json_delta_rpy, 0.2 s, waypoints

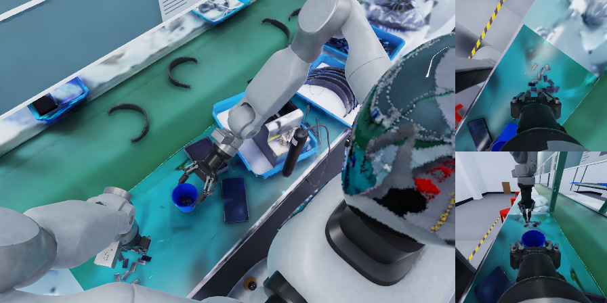R 396 56 85, 3 85 -53, 100 -4 0, 73. L 373 246 50, 0 0 -100, 83 55 0, 20. Camera 37 236 964, 37 -38 -85, -71 -70 0

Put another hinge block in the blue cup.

{"right": {"position": {"x": 0.2, "y": 0.1, "z": 0.1}, "grip": 0.59}, "left": {"position": {"x": -1.3, "y": -0.9, "z": 4.9}, "rotation": {"roll": 0.0, "pitch": 0.0, "yaw": -0.1}, "grip": 0.16}}
